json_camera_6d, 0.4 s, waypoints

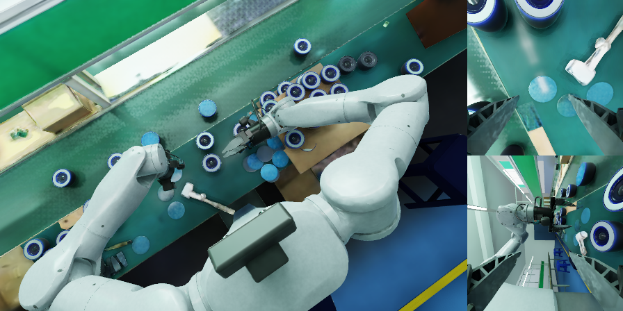R -25 -8 753, -84 54 -8, 1 16 99, 82. L -233 64 854, 1 18 98, 22 96 -18, 82. Camera 908, -1 -17 -99
{"right": {"position": [-0.025, -0.008, 0.753], "rotation": [-0.543, -0.828, 0.138, 0.010, 0.158, 0.987], "gripper": 0.082}, "left": {"position": [-0.233, 0.064, 0.854], "rotation": [0.975, -0.219, 0.034, 0.221, 0.959, -0.176], "gripper": 0.082}}

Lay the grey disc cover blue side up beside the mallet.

{"right": {"position": [-0.025, -0.008, 0.753], "rotation": [-0.542, -0.829, 0.137, 0.010, 0.157, 0.988], "gripper": 0.083}, "left": {"position": [-0.234, 0.060, 0.845], "rotation": [0.976, -0.217, 0.035, 0.220, 0.961, -0.167], "gripper": 0.082}}
